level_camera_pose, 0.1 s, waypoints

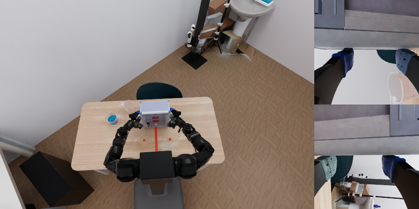R 75 1121 533, -53 19 83, -1 -98 21, 64. L -157 1124 518, 53 19 83, -1 98 -22, 60. Camera 1320, -2 88 47, 100 2 0
R519780383447519583499402521064 L461781380553519583499598478060

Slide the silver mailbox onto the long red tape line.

R519780382444518581499402521063 L457781379554518582499598479060
